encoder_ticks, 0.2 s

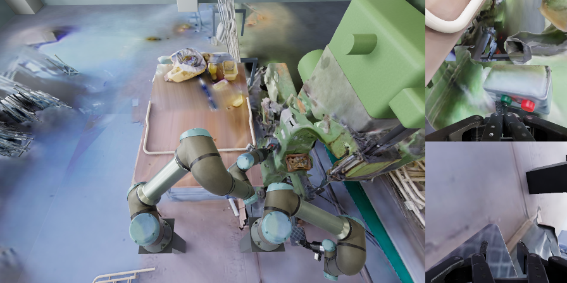R joints -20 21 55 -122 -89 -87, 8 -673 -578, 26 65 -71, 27 66 70, 40. L joints 20 -44 105 -207 -76 80, 455 -368 97, 52 -66 -55, 34 -43 84, 0. Camera -132 -12 1122, 54 0 -84, -1 -100 -1
1822,2287,2677,658,1039,1053,40,2278,1550,3244,-304,1188,2963,0

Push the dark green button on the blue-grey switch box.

1822,2287,2677,658,1039,1053,40,2282,1553,3240,-303,1186,2965,0
